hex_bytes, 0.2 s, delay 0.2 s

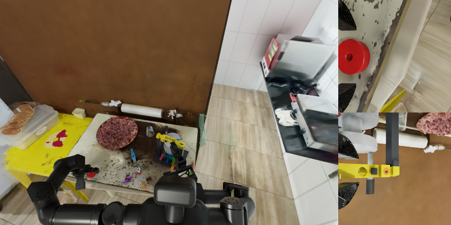R 36 925 565, -36 2 93, 0 -100 2, 39. L -560 1186 480, -6 97 23, -97 0 -24, 86. Camera 1207, 1 73 68, 100 -2 0

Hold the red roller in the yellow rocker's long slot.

800800800800800800A0780380581E8008008002DD
